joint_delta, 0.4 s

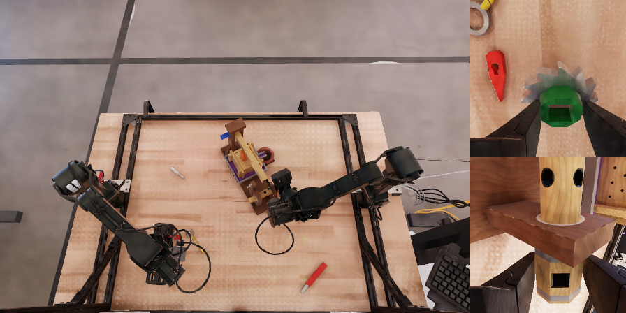R joints 16 100 53 -37 44 -14, 37 -143 78, 65 27 -71, 63 34 70, 32. L joints -42 102 64 -56 -1 -39, -192 246 57, 7 2 -100, -100 6 -6, 30. Camera -298 5 1043, 43 1 -90, 1 -100 -1

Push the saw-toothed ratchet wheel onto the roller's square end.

R500500500500500500487 L562431391717294492487
